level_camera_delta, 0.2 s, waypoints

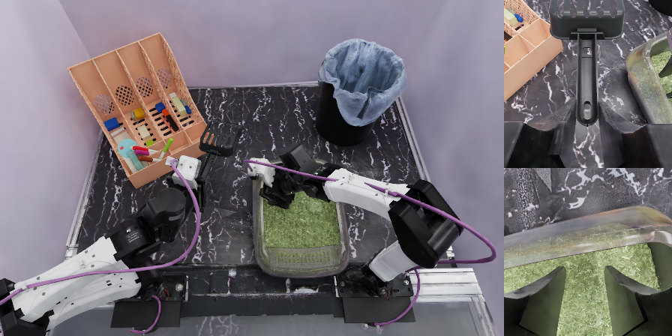R 37 871 429, -64 74 21, 23 -8 97, 45. L -150 732 398, 29 27 92, 95 2 -30, 21. Camera 952, -2 86 51, 100 2 0

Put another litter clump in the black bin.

R501508498501500500501 L500500500500500500479
